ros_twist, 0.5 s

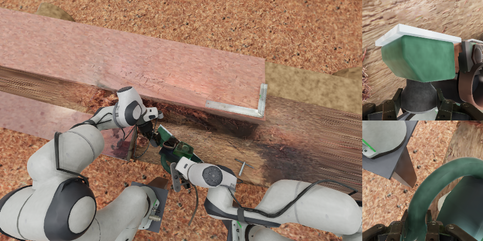R 196 132 124, -12 31 -94, 92 39 1, 28. L 327 309 117, -49 -41 -77, -12 -84 52, 54. Camera 277 147 1053, 21 5 -98, 23 -97 0

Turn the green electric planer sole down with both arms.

right_twist: {linear: {x: -0.005, y: -0.014, z: 0.026}, angular: {x: 0.30, y: 0.51, z: -0.15}}
right_gripper: {position: 0.000}
left_twist: {linear: {x: 0.005, y: -0.025, z: 0.010}, angular: {x: 0.30, y: 0.52, z: -0.15}}
left_gripper: {position: 0.014}
